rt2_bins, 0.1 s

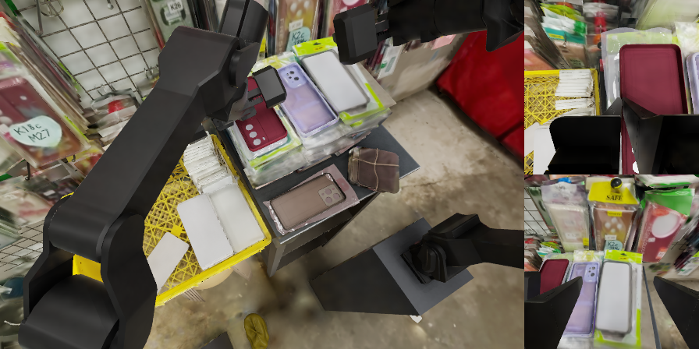R 352 -291 486, 77 0 -63, 0 -100 1, 86. L 401 -74 349, 45 -16 -88, -7 -99 15, 0. Camera 80 31 752, 40 -21 -89, -47 -88 0

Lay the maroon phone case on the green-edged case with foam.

0 128 128 128 128 128 128 1 128 129 126 128 128 128 255
